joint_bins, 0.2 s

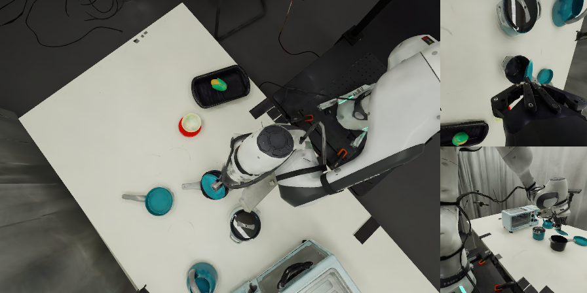R joints -10 11 -2 -129 18 162 62, 620 -137 176, 38 1 -92, 92 0 38, 1. Camera 608 -155 869, -9 -11 -99, -78 62 0

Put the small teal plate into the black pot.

127 129 129 128 128 129 128 1
